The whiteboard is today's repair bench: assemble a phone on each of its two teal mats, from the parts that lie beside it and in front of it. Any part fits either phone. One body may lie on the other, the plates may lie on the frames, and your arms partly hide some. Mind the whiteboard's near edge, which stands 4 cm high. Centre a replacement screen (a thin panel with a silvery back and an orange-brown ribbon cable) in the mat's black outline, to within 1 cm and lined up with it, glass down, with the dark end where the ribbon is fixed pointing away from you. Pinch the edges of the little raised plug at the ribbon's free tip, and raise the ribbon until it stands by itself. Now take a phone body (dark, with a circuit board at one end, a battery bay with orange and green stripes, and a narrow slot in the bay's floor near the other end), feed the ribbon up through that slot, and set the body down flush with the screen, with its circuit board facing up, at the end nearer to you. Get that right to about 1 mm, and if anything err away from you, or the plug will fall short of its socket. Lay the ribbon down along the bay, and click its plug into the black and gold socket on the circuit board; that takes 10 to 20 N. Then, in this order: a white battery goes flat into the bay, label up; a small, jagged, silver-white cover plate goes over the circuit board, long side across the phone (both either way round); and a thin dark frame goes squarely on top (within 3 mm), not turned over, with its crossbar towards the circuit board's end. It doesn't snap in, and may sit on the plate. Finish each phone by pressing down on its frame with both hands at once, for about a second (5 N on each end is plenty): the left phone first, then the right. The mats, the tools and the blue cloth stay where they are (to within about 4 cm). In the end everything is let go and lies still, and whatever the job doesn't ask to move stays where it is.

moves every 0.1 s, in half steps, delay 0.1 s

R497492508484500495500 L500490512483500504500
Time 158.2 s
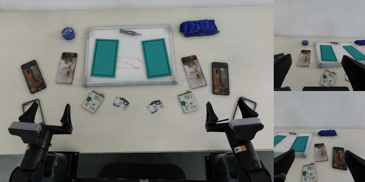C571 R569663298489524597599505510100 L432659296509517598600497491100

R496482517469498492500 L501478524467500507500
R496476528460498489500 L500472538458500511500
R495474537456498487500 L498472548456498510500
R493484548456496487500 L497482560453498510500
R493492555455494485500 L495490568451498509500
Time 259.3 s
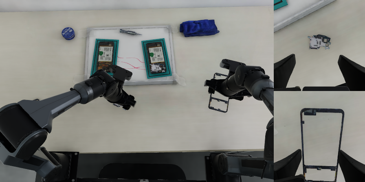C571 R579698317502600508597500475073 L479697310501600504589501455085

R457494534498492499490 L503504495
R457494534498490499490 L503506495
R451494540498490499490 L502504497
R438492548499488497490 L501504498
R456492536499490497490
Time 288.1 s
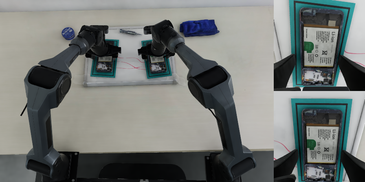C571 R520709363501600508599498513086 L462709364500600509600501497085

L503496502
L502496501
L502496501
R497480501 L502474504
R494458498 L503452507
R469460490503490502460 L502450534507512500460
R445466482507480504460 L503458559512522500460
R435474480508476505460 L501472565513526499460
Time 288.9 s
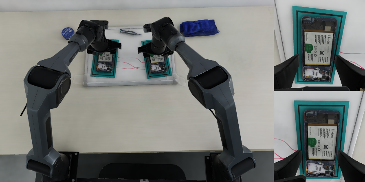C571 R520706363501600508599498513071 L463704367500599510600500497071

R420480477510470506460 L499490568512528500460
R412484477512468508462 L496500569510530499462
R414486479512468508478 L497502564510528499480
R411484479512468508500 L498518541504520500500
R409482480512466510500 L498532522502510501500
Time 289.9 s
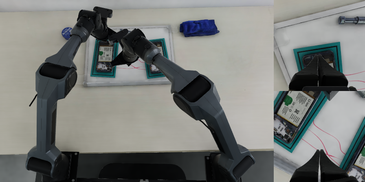C571 R489701354490598519586500551000 L464705385504598521596502474000

R408496477512468508500 L500502504
R412496477510468506500 L500502504
R420496477509470508500 L500502504
R429500478507472507500
R440502479506476506500
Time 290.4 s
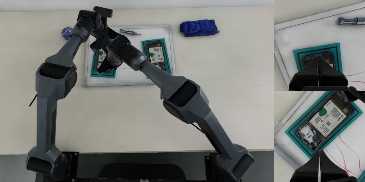C571 R471700350481596522573499569000 L464706385505598522596501473000

R451502483505480503500
R465502487503486502500
R476510489501492503500
R485516490
R488520492
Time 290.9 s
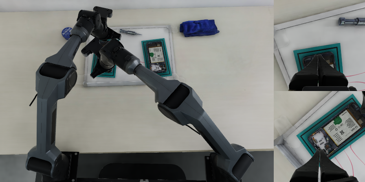C571 R464701348477595523566498575000 L464706386505597522596501473000

R487520494
R487522494
R485524493
R487520491
R488514492
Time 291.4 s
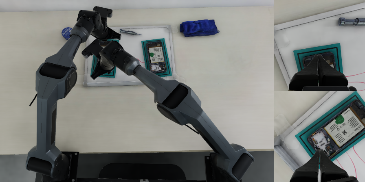C571 R464704348477595522566498575000 L464706386505597522596501473000

R490508494
R490504494
R490504494
R490504494
R492504495
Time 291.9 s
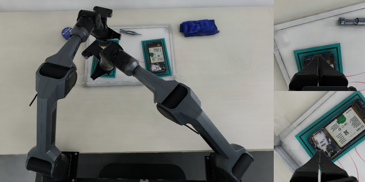C571 R464705348477595522566498575000 L464706386505597522596501473000

R495502497
hold
hold
hold
hold
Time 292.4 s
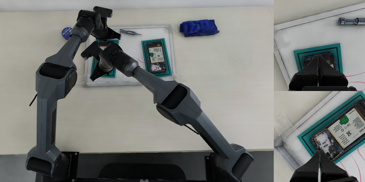C571 R462705347476594522565499576000 L464706386505597522596501473000

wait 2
R497508501 L501508498
R494514501 L501516498
R492518502 L501522498
R489516502 L500526496
R491506504 L502524494
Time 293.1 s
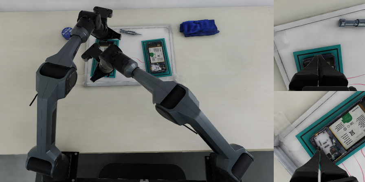C571 R462708347476595521565499576000 L464707386505597523596501473000

R496508502 L502516494
R499508502 L502512494
R500510500 L500512493
R508526491495500492500 L498524485492500502500
R517538485492500490500 L496532476486500503500
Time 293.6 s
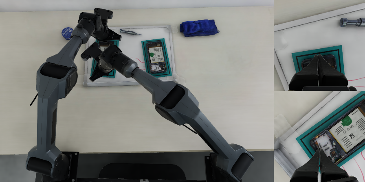C571 R461708348475594523565499576000 L464708386505597523596501473000

R522544481490500486500 L495538471485500505500
R522544481490500486500 L495538471485500505500
R526550478488500485500 L494544468483500504500
R527556477486500484500 L492548464481500504500
R531560474486500484500 L491550461480502506500
R532564473486500481500 L491554459478500505500
R534568472484500480500 L491556459477500507500
R537572469482500479500 L489560458477500507500
R539576465481500478500 L490564453477500507500
R539574468482500479500 L488562455477502507500
R539574468483500478500 L488562455477502507500
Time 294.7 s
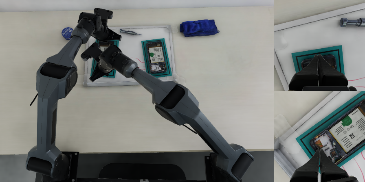C571 R461708348475594523565499576000 L464708386505597523596501473000

R538574467483500478500 L488562455476500508500
R538574467482500479500 L488562455476500508500
R538574467481500478500 L490562456475500506500
R538574467481500478500 L490562456477502507500
R539574468482500479500 L488562455476502508500
R539574468482500479500 L488562455476500508500
R538574467482500479500 L488562455477500507500
R538574467482500479500 L488562455475500506500
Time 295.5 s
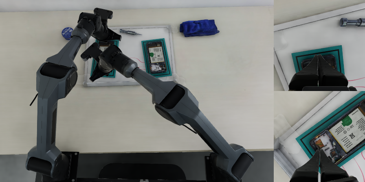C571 R461708348475594523565499576000 L464708386505597523596501473000

R538574467482500479500 L488562455476502508500
R538574467483500478500 L490562456476502508500
R538574467482500479500 L490562456477500507500
R539574468482500479500 L488562455476500508500
R527552477486500484500 L496528476488500504500
R517532485492500490500 L503494499500500500500
R509514494496500495500 L502474497
R498494503502500501500 L500454493
R504470500 L501454491
R511444498 L501460491
R541446495499508497500 L500472493
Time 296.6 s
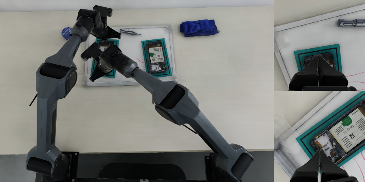C571 R462708348476594522565499576000 L464704386505597522596501473000

R566452497498516499500 L500482493
R579466503500522500500 L500488493
R586480510502524501500 L502488494
R590484512502524501500 L502488494
R592484511503524502500 L502488494
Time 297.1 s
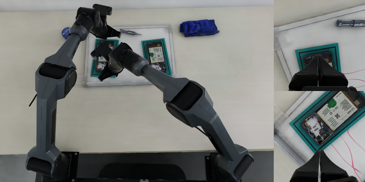C571 R475703345480596521571500570000 L464702386505597522596501473000

R565482513503518502500 L500490496
R565482517504518500500 L502494497
R573482520504520500500
R580484523503522499500
R583484537503524499500
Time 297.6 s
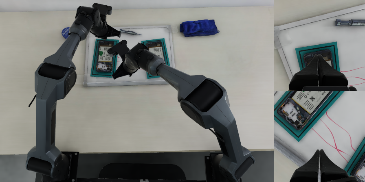C571 R490703346483596523580500560000 L464701385505598521596501473000

R581484547503522499500
R570484547504518500500
R561484558504514500500
R557484567504512500500
R550482570503508499500
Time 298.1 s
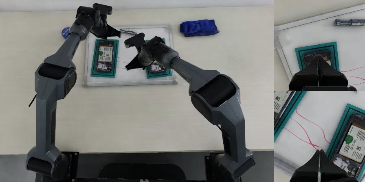C571 R504702354487596525587499549000 L464701385505598521596501473000

R547488575500508500500 L517500477501504498500
R543494575497508498500 L533500455504508498500
R540496578497508498500 L549500441507512497500
R529498554497506498500 L541502458507510497500
R529498552497506498500 L544504457508510495500
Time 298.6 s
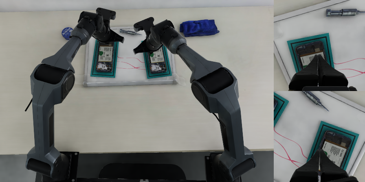C571 R511700369488595528589499545000 L467700379506597522595501470000

R530500557498506499500 L544504450508512495500
R534498569498508499500 L550504440509512494500
R530512550498506499500 L558504435507514493500
R523526527 L561504434507514493500
R514536511 L558504435507514493500
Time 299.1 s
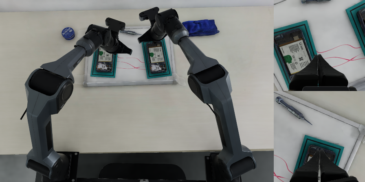C571 R517702383489595528591498541000 L478700366510596525592501461000

R506524506 L563504438509514494500
R502506508 L565502442509514494500
R504494509 L564502448507512493500
R504490509 L567502455509514494500
R505490508 L572502461509516494500
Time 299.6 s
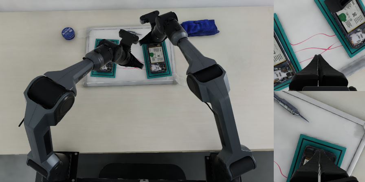C571 R518707382490596526591499541000 L491699353516595528587500451000

R505490508 L571502467509516494500
R503492507 L575500479510518492500
R501492506 L579502488512520493500
R501494503 L583502496512522493500
L582506498512522493500
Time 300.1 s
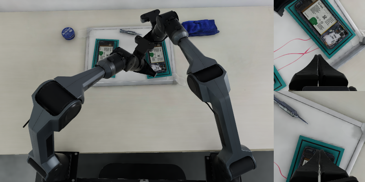C571 R518706383490596527591499540000 L507698347524592532580500440000

L571510500509518494500
L560512503508516495500
L550512503506512494500
L538510503505510496500
L525518502502506497500
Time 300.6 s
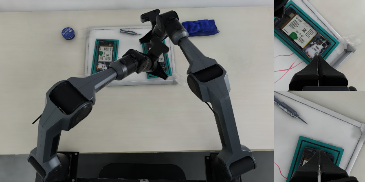C571 R518706384490596527591499540000 L519698347530589533573501431000

L515524502
L510528504
L510528504
L510528504
L510528504
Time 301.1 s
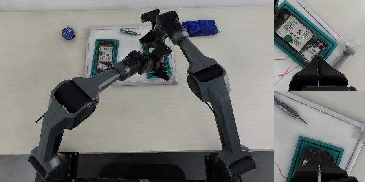C571 R518706384490596527591499540000 L521701347532589533571501430000

L508524503
L508518503
L506512502
L506510502
L506510502
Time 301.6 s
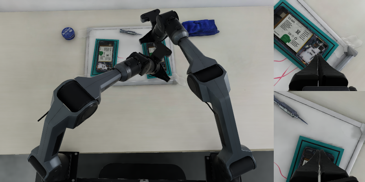C571 R518706384490596527591499540000 L522703347532589533571501430000

L505510503
L503508502
L502506501
hold
hold
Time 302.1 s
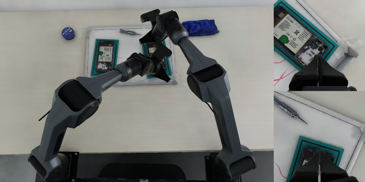C571 R518706384490596527591499540000 L523704347532589533571500429000

hold
hold
R498508499 L501508498
R498514499 L502518497
R496518500 L503524495
R493518503 L504526493
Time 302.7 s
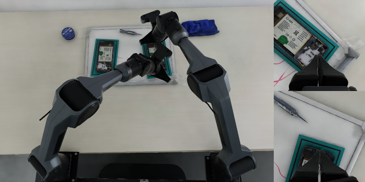C571 R518707383490596526591499540000 L523705347533588534571501429000

R492514505 L501522491
R493514503 L497516493
R494514501 L496510495
R496516500 L494512494
R499528490493500496500 L486526484493500507500
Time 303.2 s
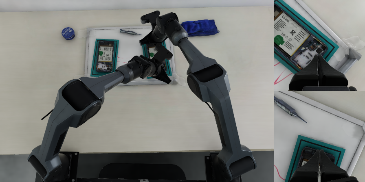C571 R518708383490596527591499540000 L524708347533588534571501429000

R502536485489500495500 L479536477488500511500
R504542479487500494500 L473544471486500515500
R504540479489500495500 L473544471487502513500
R506546475487500494500 L471550467485502516500
R508552472485500493500 L469554463482502517500
